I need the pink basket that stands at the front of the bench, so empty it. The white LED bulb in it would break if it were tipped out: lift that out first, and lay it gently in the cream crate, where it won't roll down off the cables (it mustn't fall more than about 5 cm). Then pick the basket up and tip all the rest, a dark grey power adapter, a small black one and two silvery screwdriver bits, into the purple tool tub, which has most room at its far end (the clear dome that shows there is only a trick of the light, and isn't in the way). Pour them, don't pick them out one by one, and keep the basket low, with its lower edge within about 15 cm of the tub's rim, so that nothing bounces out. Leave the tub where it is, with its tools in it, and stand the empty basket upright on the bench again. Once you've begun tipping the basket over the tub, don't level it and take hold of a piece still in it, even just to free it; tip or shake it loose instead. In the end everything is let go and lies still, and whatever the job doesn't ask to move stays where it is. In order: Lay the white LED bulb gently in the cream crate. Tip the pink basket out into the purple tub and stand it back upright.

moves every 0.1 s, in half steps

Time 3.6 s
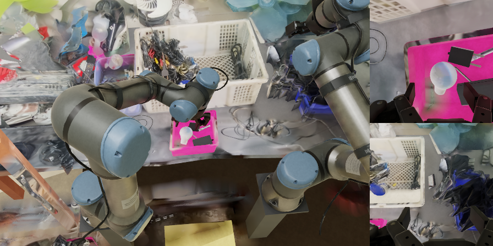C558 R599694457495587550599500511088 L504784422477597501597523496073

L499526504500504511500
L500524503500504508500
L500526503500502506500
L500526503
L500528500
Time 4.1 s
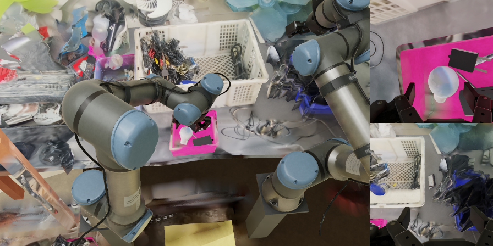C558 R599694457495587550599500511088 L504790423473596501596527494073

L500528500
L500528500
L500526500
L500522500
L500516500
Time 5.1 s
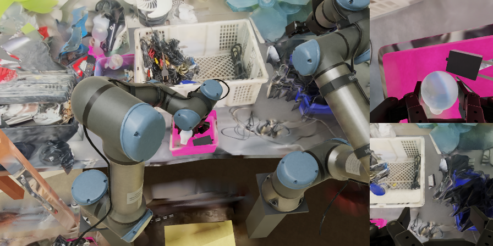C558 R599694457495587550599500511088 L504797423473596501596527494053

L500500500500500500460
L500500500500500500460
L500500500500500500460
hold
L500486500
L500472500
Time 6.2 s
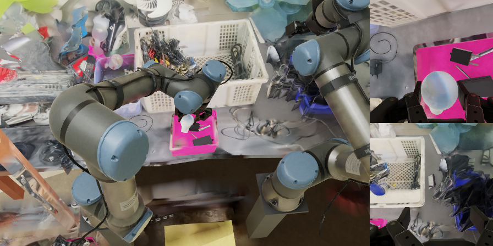C558 R599694457495587550599500511088 L505773424473596501596527497053

L529396556504474493490
L538406576507466490490
L543410583505462489490
L546414588508460489490
L546414588505458489490
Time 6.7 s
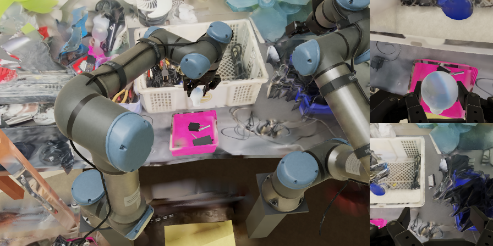C558 R599694457495587550599500511088 L514752441481598499595519524053

L546414588508458489490
L544414590505458489490
L541420581507462490490
L538428576504466490490
L524456545504480493490
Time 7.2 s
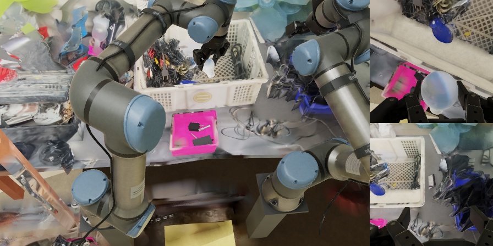C558 R599694457495587550599500511088 L524734460489599499585509552053

L509482520501492496490
hold
hold
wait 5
L507512515500496500490
L529548553501490499490
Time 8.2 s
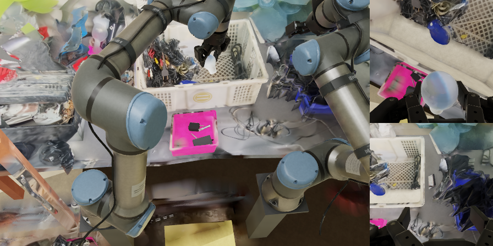C558 R599694457495587550599500511088 L525734462491600500584508554053

L556602603501480496490
L575656641503472491490
L581696655501466490490
L577718648501466490490
L564716627500468492490
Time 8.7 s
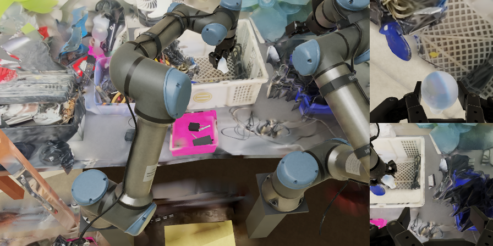C558 R599694457495587550599500511088 L541772493497600500570502572053

L547686598501474493490
L528626560501482496490
L512560525500492497490
L503516506
hold
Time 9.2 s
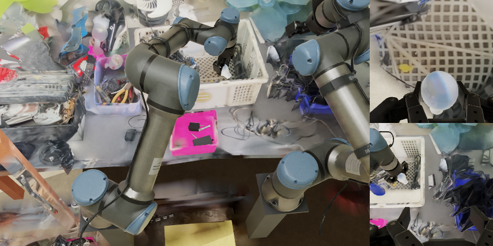C558 R599694457495587550599500511088 L546793503500600500562500579053

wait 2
L500506500
L500508500
L500514500
L500518500
L500520500
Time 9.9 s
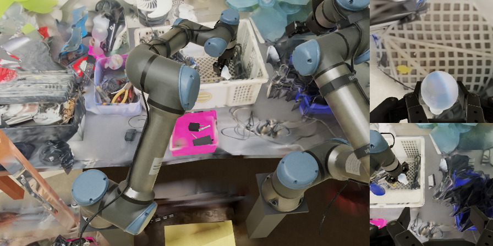C558 R599694457495587550599500511088 L546795503500600500562500579053

L500516500
L499512499
L499508499
L499506499500500500522
L500504500500500500522
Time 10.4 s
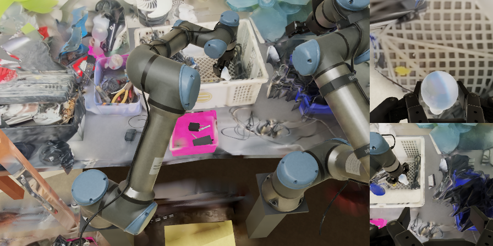C558 R599694457495587550599500511088 L546797503500600500562500579053

L499502499500500500522
L500500500500500500515
L500482500
L500462500
L499420499
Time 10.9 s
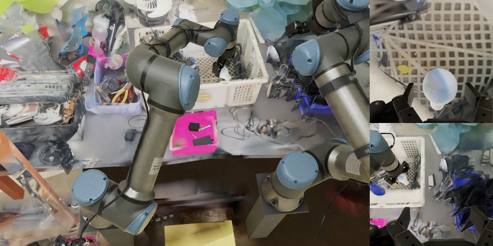C558 R599694457495587550599500511088 L546794503500600499562500579075

L498392496501500501500
L488382480503494506500
L479392466503488511500
L466408440505478515470
L456418425506474520470
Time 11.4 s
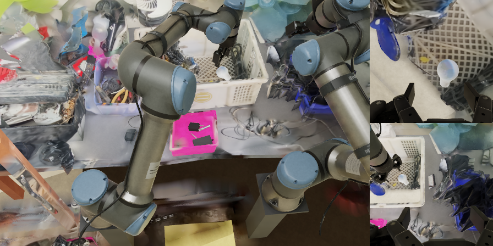C558 R599694457495587550599500511088 L541771496493600501554503584066

L449426409506470523472
L447430408505468524488
L446432406505468524500
L444432405508468524500
L444432405508468524500
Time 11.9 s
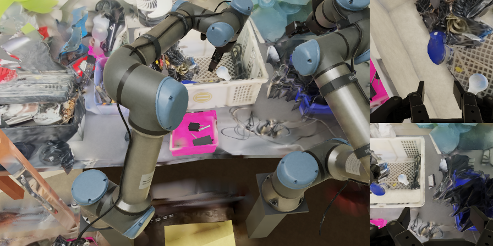C558 R599694457495587550599500511088 L529755475474596502531507595046

L444432405506468525500
L444432405506468525500
L446432404506468525500
L450436411506470523500
L453442419506472520500
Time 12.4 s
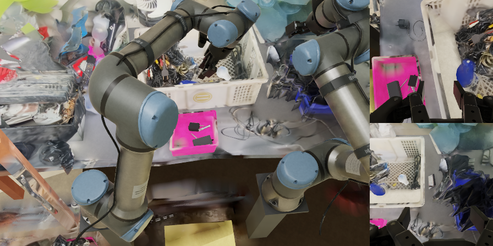C558 R599694457495587550599500511088 L516740454456590497505506600046

L472464451505484513500
L487484479503492506500
hold
hold
hold
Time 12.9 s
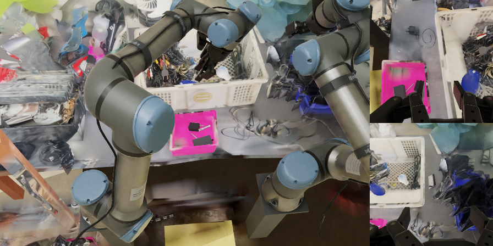C558 R599694457495587550599500511088 L514737450452588496499505600046

L508512489
L525542457503496503500
L545584410506492508500
L552618367510490513500
L547636338513488515500
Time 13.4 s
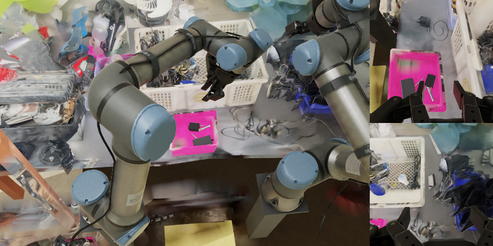C558 R599694457495587550599500511088 L521752433448585497494500600046

L529638328516488515500
L511624336517490514500
L496600363514492511500
L492564410510496507500
L496528460504498504500
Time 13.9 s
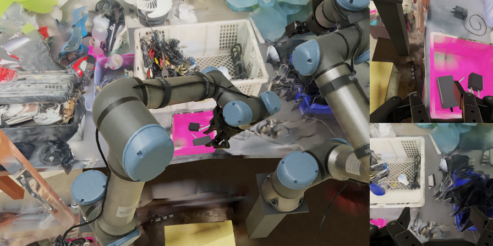C558 R599694457495587550599500511088 L523775403441580502488489599046

L500508489
hold
hold
hold
L496510499
L493520499
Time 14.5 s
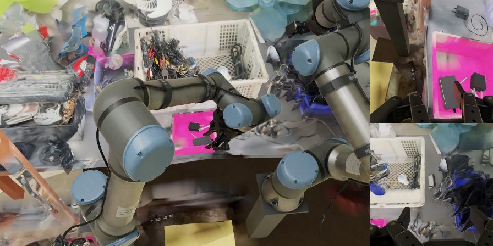C558 R599694457495587550599500511088 L523776402440580502488488599046

L489528497
L489528497
L487528499
L487528499
L487528499500502500500
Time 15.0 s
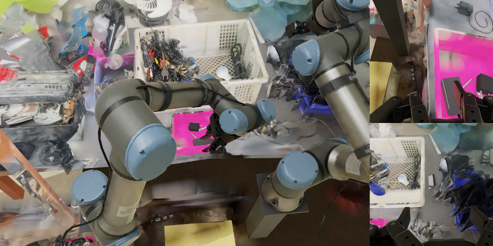C558 R599694457495587550599500511088 L520782401440580503488488599046

L487528499
L487528502
L487528502
L487524502500500500480
L489522500500500500480
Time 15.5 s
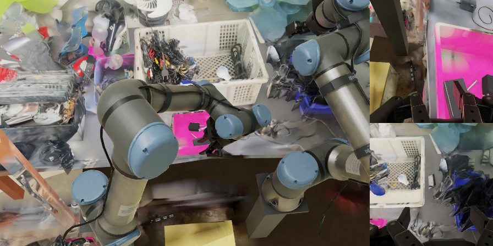C558 R599694457495587550599500511088 L518788401440580503489488599044

L490516502500500500481
L492514500
L494508500499500501475
L496508499499500501475
L497504500499500501477
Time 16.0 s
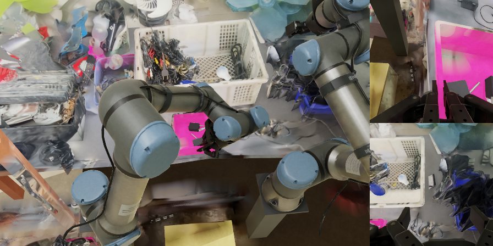C558 R599694457495587550599500511088 L516790401440580503489488599006

L499502501500500500492
hold
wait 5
L499488499
L500474497
L500430492
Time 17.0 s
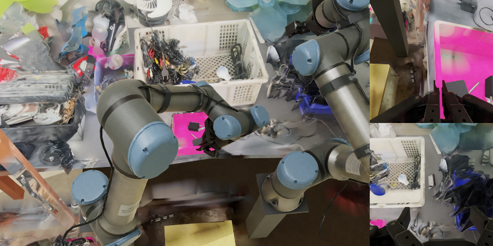C558 R599694457495587550599500511088 L516788401440580503489488599004

L504394490
L504372487
L503374489
L490382499501494496496
L478386509503488494496
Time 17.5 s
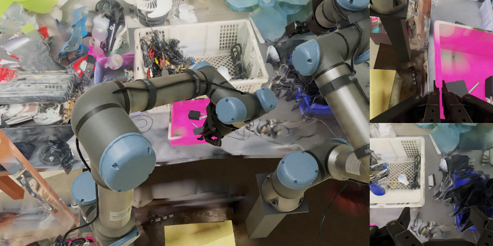C558 R599694457495587550599500511088 L515761399441580502487488599004

L457398528505478491496
L446404539507472490496
L433412552508466489496
L430414555508464489496
L428416558508464489496
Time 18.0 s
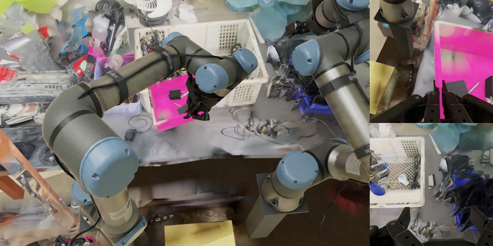C558 R599694457495587550599500511088 L502741409447585493464485592004

L428416558508464489496
L433420555507468490496
L439428549507470490496
L464456529506482494496
L485480510503492497496
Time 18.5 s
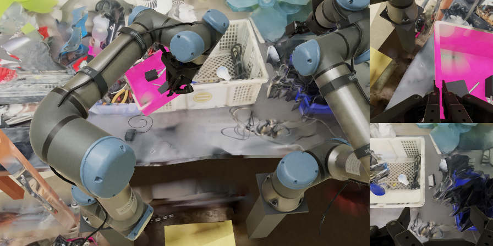C558 R599694457495587550599500511088 L489726420456589487444484581004

hold
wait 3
L502500507501494499496
L502502530506480494496
L500504564512456487496
L497506602518434481496
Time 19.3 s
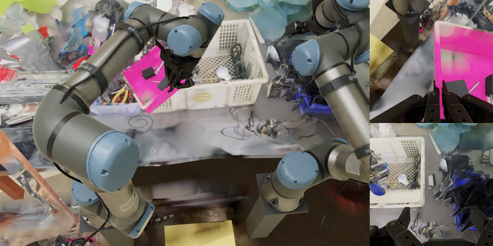C558 R599694457495587550599500511088 L489726427463591484430483570004

L489508633521414478496
L474506660522402474496
L453504682523392473496
L431498697522386471496
L408494703521384470496
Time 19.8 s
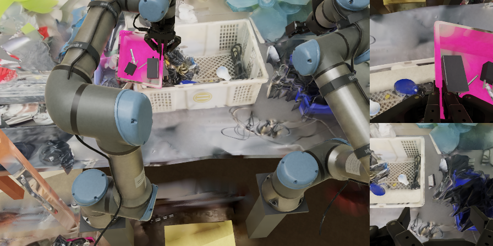C558 R599694457495587550599500511088 L480727465497599485400496494004

L385488698519388471496
L371484684518396473496
L366482660514410474496
L374484629512424476496
L395486596510442481496
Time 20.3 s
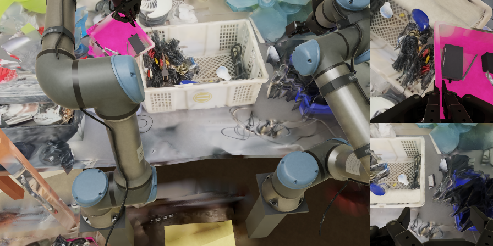C558 R599694457495587550599500511088 L452723502522597505431519430004

L431492558505464489496
L469496526501486496496
L493500507
hold
hold
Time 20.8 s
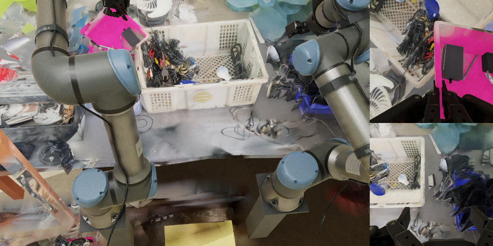C558 R599694457495587550599500511088 L446722508525596509440522423004

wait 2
L499492501513502493496
L497482503524504487496
L493474504534508482496
L492474506535510481496
L489478506536510479496
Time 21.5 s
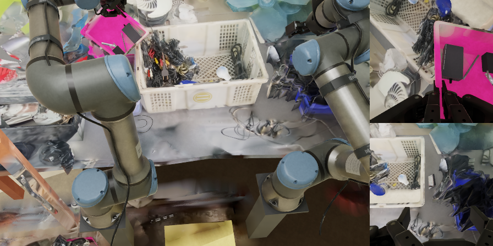C558 R599694457495587550599500511088 L445718509536589526440544433004

L486480506535510478496
L483484509536508482496
L483488512539506485496
L483494512541500495496
L483498512541496503496
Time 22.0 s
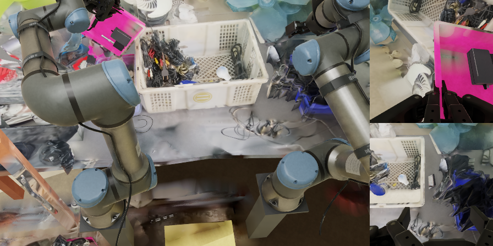C558 R599694457495587550599500511088 L441716511547574549443567453004

L485502513534490516496
L486506512532486522496
L489510512526482528496
L492512511525480529496
L493514519520480531496
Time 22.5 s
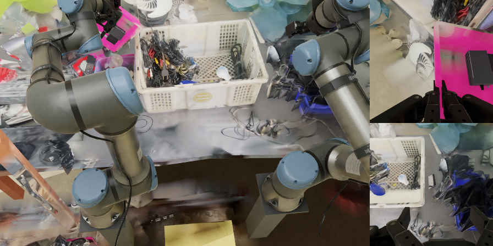C558 R599694457495587550599500511088 L439717514528567568436566461004

L493518524519478529496
L495516517512486520496
L498516517512488517496
L496514518513488518496
L498514517514490517496
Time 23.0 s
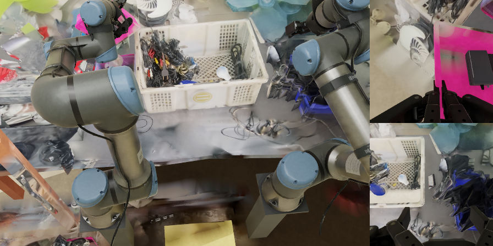C558 R599694457495587550599500511088 L438721519506561579429559460004

L499508507517494514496
L500504497521498509496
L505502489526498511496
L508500480526498508496
L511500471524500509496
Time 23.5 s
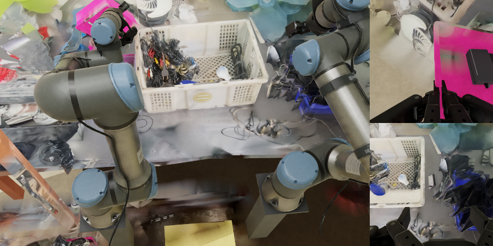C558 R599694457495587550599500511088 L438721518499546589426559469004

L511502469523500508496
L507502476516500507496
L508502477517500505496
L509502476517500505496
L511504477517500505496
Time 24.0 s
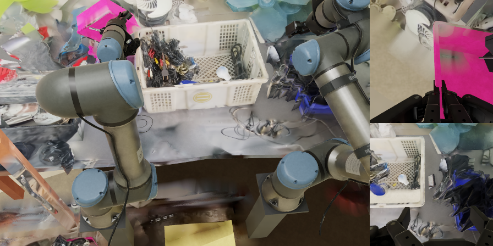C558 R599694457495587550599500511088 L440721512497532595423559478004

L512504479514500505496
L515506478517500505496
L516506477517500505496
L515508476517500505496
L512508473519500507496
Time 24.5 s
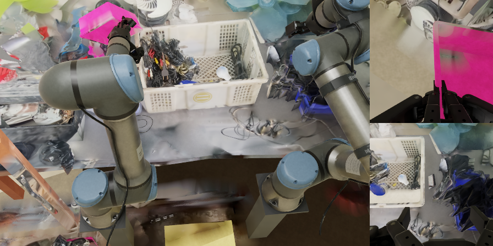C558 R599694457495587550599500511088 L444722507496519598420559486004

L511508477516500507496
L508508477516500507496
L509510476517500505496
L508512477514500505496
L507510479514500505496
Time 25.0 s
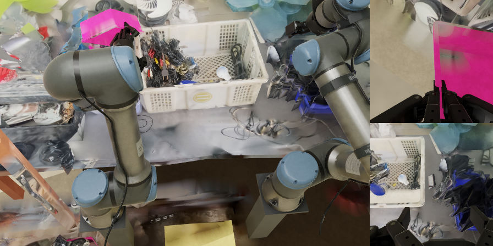C558 R599694457495587550599500511088 L446723502496505600418556493004

L507510479516500507496
L505510483513500504496
L501506493
L499500501491500497496
L499498504483500495496
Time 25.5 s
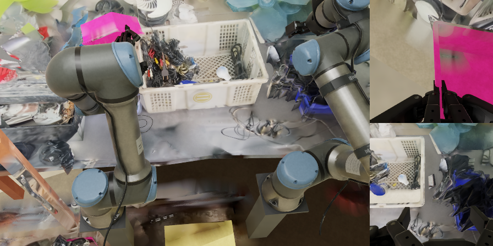C558 R599694457495587550599500511088 L446725500496502600417555495004

L499494504473500491496
L499494504466500489496
L500494506460500487496
L499494507460500487496
L497492509461500485496
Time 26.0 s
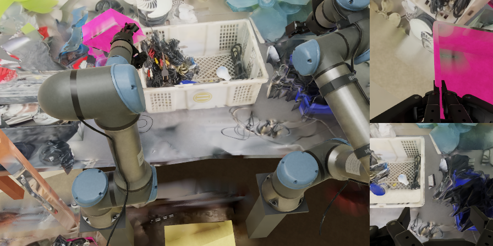C558 R599694457495587550599500511088 L446724502497531595422559479004

L497492509460500487496
L499490507460500487496
L499490507460500487496
L497492506460500487496
L499492507460498487496
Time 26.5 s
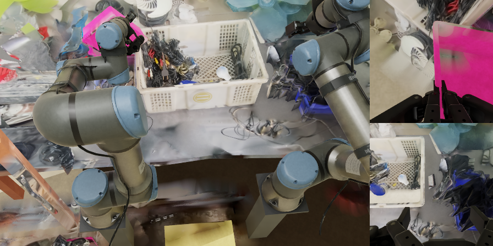C558 R599694457495587550599500511088 L446723504502560580428557459004

L499492507462498488496
L499490507462500488496
L499490507460500487496
L497492506460500487496
L499494507460500487496
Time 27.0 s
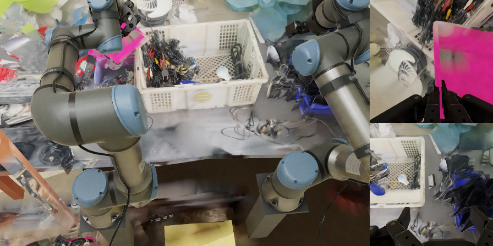C558 R599694457495587550599500511088 L446721505509581557434548442004

L499494507460500487496
L499494507460500487496
L499494507460500487496
L499494507460500487496
L497492509460500487496
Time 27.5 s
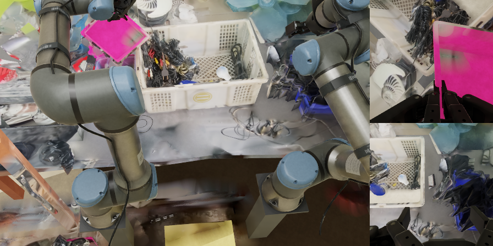C558 R599694457495587550599500511088 L446720507518594529438534429004

L497494506460500487496
L499494507460500487496
L499498504473500491496
L497498503490500496496
hold
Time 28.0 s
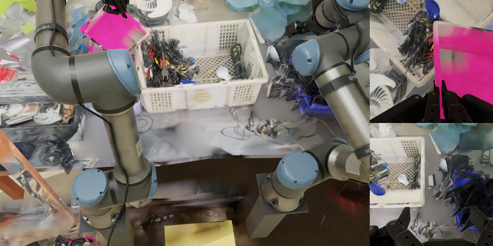C558 R599694457495587550599500511088 L446719508525596509440522423004

hold
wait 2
L511502494499504501496
L541510478496516504496
L584522453492534509496
L626532424489554514496
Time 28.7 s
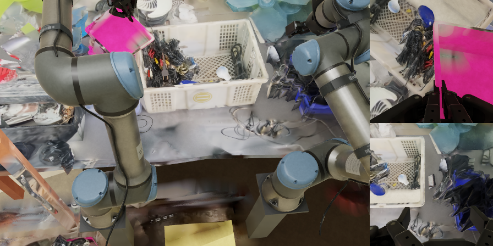C558 R599694457495587550599500511088 L455721502522597503430518431004

L653538395486570517496
L671540365485584522496
L673540339481596523496
L666538315479606524496
L649534302478614526496
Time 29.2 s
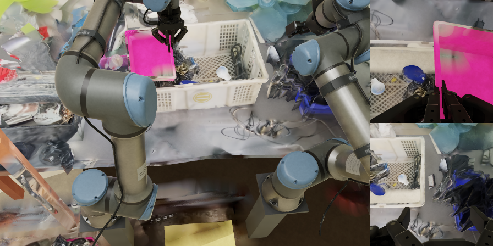C558 R599694457495587550599500511088 L493730468498598480400497495004

L629528291477616527496
L605520293475618529496
L579512299475614529496
L554506316477608527496
L536502335478598526496
